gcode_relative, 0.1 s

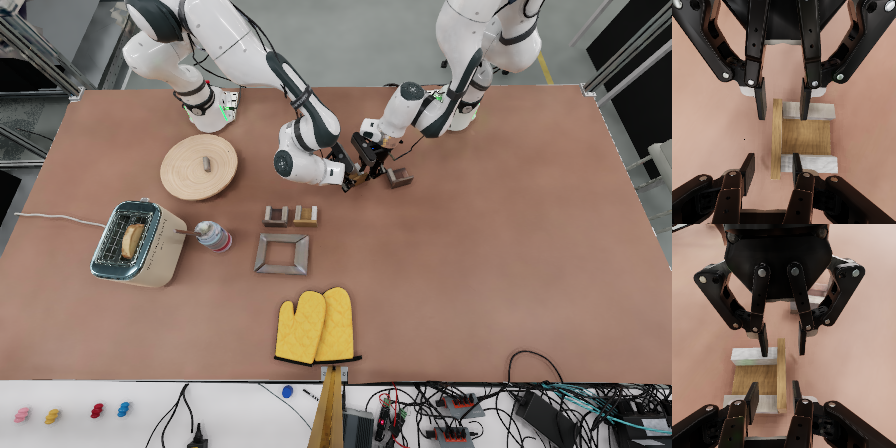R 320 72 62, -31 56 -77, 88 48 -1, 38. L 299 128 57, 16 -29 -94, -88 -48 0, 41. Camera 828 28 931, -35 -1 -94, 0 100 -1

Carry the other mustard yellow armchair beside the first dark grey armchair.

T1 G91 G1 X0.0 Y0.0 Z0.0 A0.0 B0.0 C0.0 S37.8
T2 G91 G1 X0.0 Y-0.1 Z-0.6 A0.0 B0.0 C0.0 S41.8
